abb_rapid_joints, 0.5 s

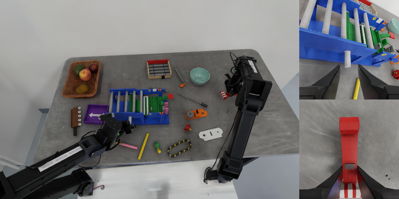R joints -23 135 117 -70 -1 60, 429 -481 40, -1 -4 -100, -99 -14 1, 23. L joints -49 56 30 -12 -18 -47, 241 116 136, 72 -33 -61, -6 -90 42, 29. Camera -134 23 865, 57 -4 -82, -8 -100 -1
T_ROB_R: MoveAbsJ [-22.8,134.6,117.4,-69.5,-1.3,60.4], vmax, fine, tool0;
T_ROB_R: g_MoveTo 23.4;
T_ROB_L: MoveAbsJ [-48.8,56.2,29.8,-12.2,-17.7,-46.9], vmax, fine, tool0;
T_ROB_L: g_MoveTo 28.6;

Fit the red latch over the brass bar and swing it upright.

T_ROB_R: MoveAbsJ [-22.8,135.6,115.5,-66.6,-1.2,60.4], vmax, fine, tool0;
T_ROB_R: g_MoveTo 0.0;
T_ROB_L: g_MoveTo 28.3;
